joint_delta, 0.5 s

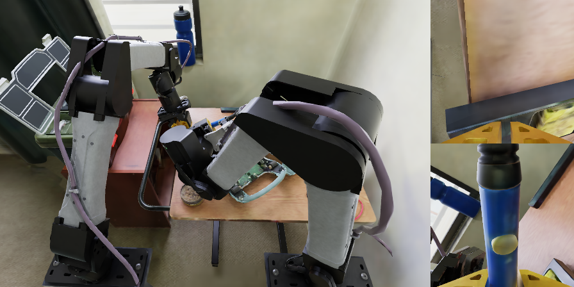R joints 57 108 39 43 63 77, 330 10 110, 97 -14 -21, -25 -56 -79, 15. L joints -11 138 112 -78 23 -13, 389 95 31, -30 -33 -90, 15 -94 30, 4. Camera -103 -32 559, 64 4 -77, 4 -100 -2

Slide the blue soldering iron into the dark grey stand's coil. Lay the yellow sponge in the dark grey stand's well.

R506519508491476501485 L494536493519491502499
